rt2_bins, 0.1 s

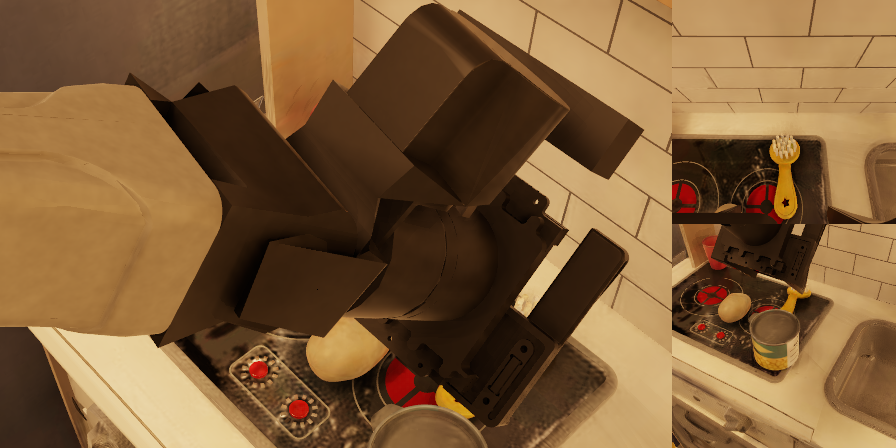R 402 -54 80, 69 1 -73, 0 -100 -1, 74. Camera 139 -238 556, 43 47 -77, 73 -68 0

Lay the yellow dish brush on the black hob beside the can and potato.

1 128 128 128 128 128 128 0
